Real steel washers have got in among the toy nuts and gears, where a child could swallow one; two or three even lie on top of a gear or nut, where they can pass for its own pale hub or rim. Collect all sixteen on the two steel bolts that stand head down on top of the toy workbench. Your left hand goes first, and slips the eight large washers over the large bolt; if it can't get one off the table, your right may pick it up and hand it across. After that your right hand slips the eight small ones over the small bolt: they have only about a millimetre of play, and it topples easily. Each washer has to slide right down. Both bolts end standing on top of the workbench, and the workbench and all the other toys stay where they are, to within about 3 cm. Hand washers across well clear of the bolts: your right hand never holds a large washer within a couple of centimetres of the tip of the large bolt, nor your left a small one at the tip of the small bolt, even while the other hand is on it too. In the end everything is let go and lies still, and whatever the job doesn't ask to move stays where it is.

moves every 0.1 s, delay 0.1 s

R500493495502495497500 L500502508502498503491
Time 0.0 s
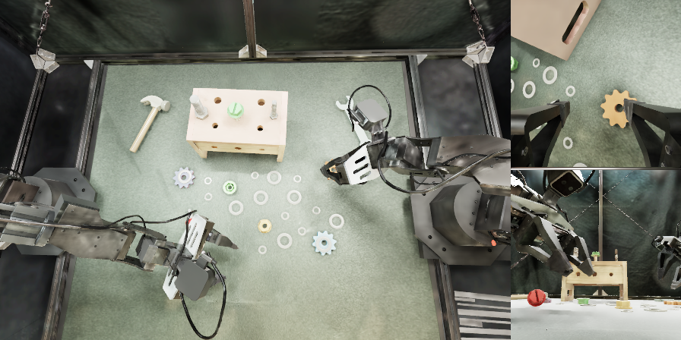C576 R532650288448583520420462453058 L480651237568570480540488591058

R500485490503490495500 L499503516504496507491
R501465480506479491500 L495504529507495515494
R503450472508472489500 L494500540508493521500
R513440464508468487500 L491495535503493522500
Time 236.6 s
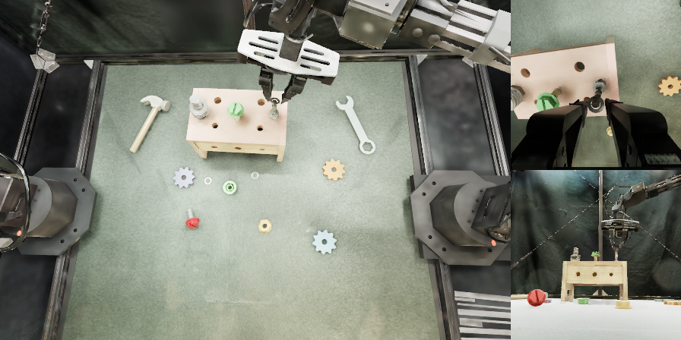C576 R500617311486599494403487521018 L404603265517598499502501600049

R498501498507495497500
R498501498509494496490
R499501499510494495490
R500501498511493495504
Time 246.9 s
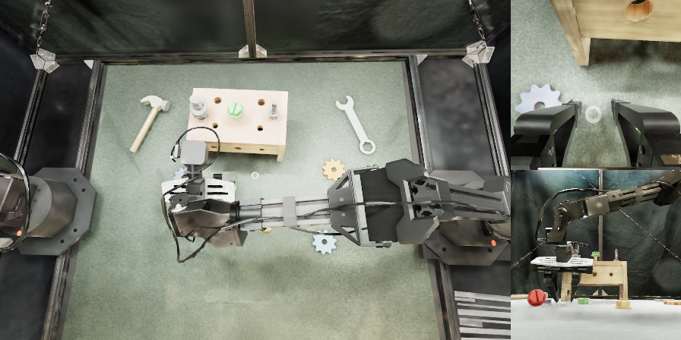C576 R460663286498584554400498500031 L404603265517598499502501600049

R499501496
R500501496499499500480
R500501496499499500480
R501501497499500500488
R501501497499500500494
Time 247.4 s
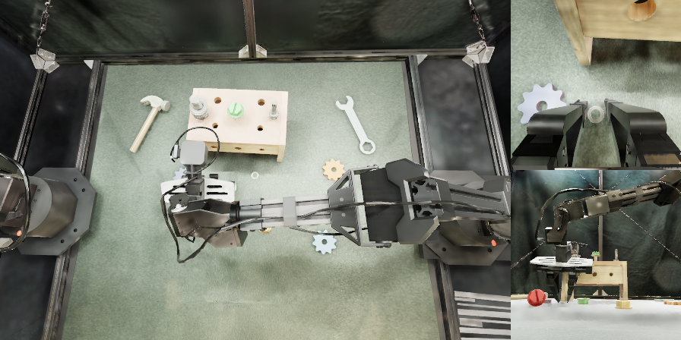C576 R460663286497584554400497499017 L404603265517598499502501600049

R501501497499500500494
R501501497499500500494
R501501497500500499504
R501500497
R502501497
R501501496
R501501496
R501501497
R501495497
R500489497
R500475497
R498459498
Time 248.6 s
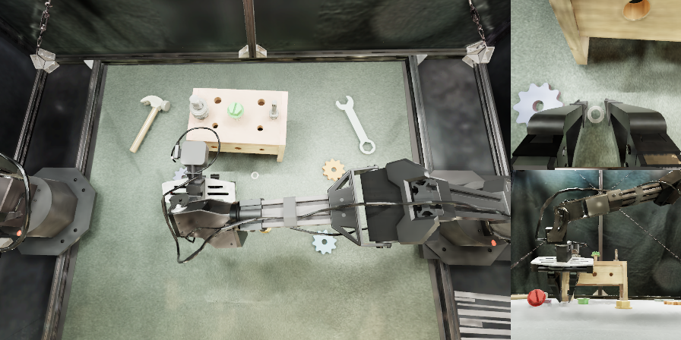C576 R461663286500584554400500500017 L404603265517598499502501600049

R501434501498500504500
R505414503497501506500
R517408508492504508500
R528414515488506509500
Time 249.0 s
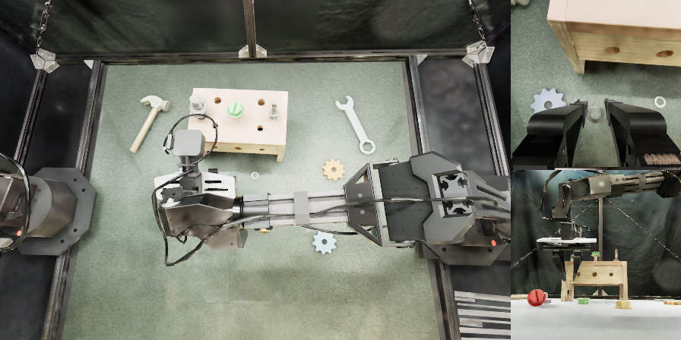C576 R463646285500586551400500500017 L404603265517598499502501600049

R537419521483509510500
R542424523481510510500
R546431526481510510500
R550438528481510509500
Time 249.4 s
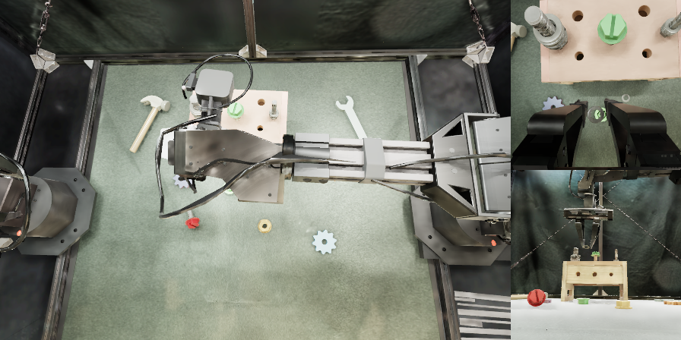C576 R478618292495595530401491513017 L404603265517598499502501600049

R552457540484508508500
R554473550487507507500
R546492550492504505500
R539503545497502503500
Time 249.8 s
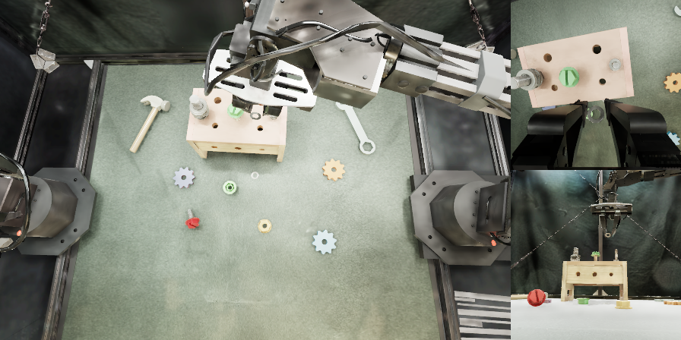C576 R494608305491598515404488523017 L404603265517598499502501600049

R524510529
R512512517
R504510507
R501508503
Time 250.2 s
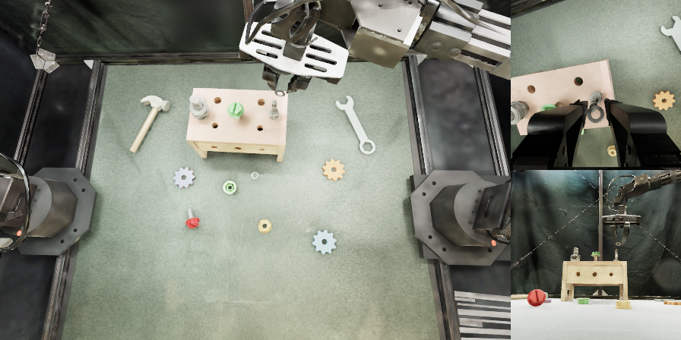C576 R503613315490599513404487525017 L404603265517598499502501600049

R499502501
R500498502
R499495502
R499495502
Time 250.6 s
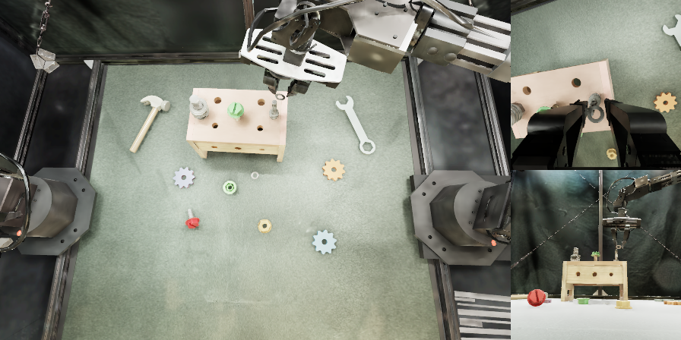C576 R503615315490599513404487524017 L404603265517598499502501600049

R499495502
R500495502
R499496502
R499497502
R499498501
hold
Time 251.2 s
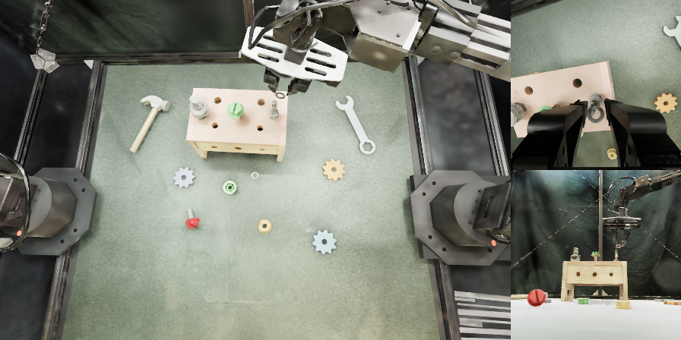C576 R503614315489599513404486524017 L404603265517598499502501600049

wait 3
R498501500
R496504500
R495506500
R494507499
R496508500
R497508499
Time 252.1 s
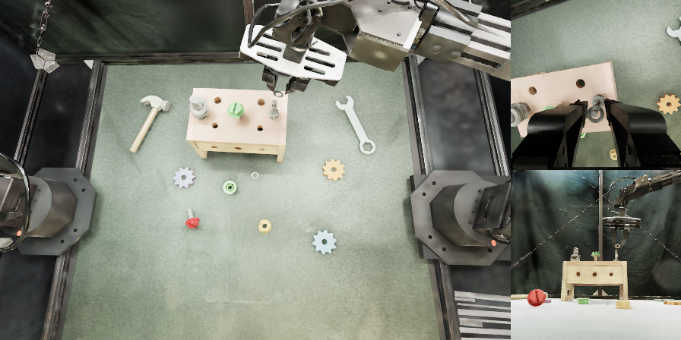C576 R502614315488598514404485524017 L404603265517598499502501600049

R498507499
R498507499
R498507499
R498505499
